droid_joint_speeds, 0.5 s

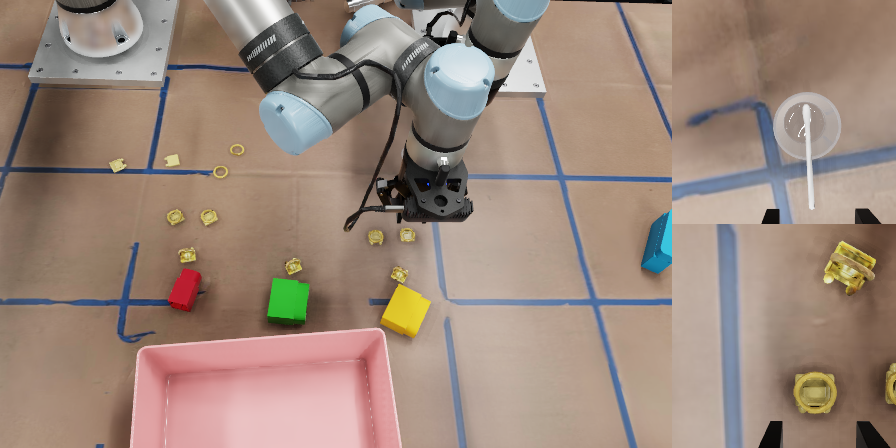R joints 132 -52 84 -122 -91 42, 424 192 51, 0 0 -100, 1 -100 0, 36. L joints -83 -73 -145 -53 86 107, 294 255 85, -1 -8 -100, -98 19 0, 36. Camera 866 16 804, -49 6 -87, 2 100 6

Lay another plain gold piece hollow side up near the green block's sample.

[-0.23, -0.21, 0.29, -0.08, 0.00, 0.03, 0.59, 0.00, 0.00, 0.00, 0.00, 0.00, 0.00, 0.59]
